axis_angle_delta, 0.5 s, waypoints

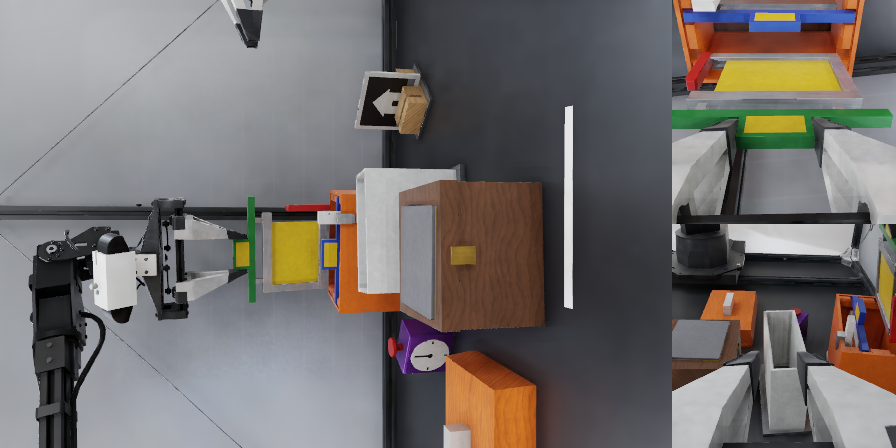R 186 -185 225, 3 100 -7, 100 -3 6, 20. L 316 54 249, 13 -2 -99, 12 99 -1, 40. Camera -297 11 227, 98 1 -17, -17 0 -98

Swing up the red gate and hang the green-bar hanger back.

right position: 0.0 0.0 0.0; rotation: -0.01 -0.09 1.00 0.2; gripper: 2.0
left position: 1.4 -0.2 -5.9; rotation: 0.20 0.98 0.06 5.8; gripper: 0.0
